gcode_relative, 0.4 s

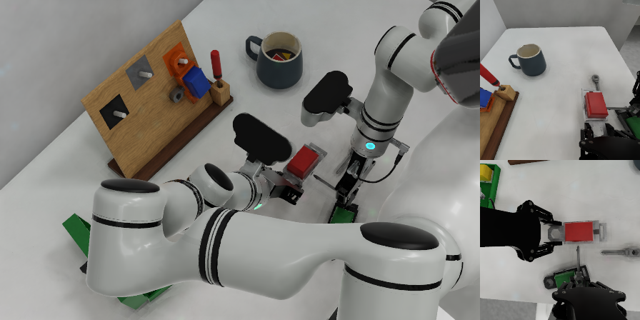R 171 -38 68, -1 15 -99, 5 -99 -15, 20. L 263 13 68, 3 -57 -82, -100 -5 0, 32. Camera -31 463 1079, 33 -37 -87, -75 -66 0

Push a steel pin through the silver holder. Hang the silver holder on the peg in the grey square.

T1 G91 G1 X8.4 Y0.0 Z-0.8 A0.0 B0.0 C0.0 S8.7
T2 G91 G1 X0.0 Y0.0 Z0.0 A0.0 B0.0 C0.0 S19.6
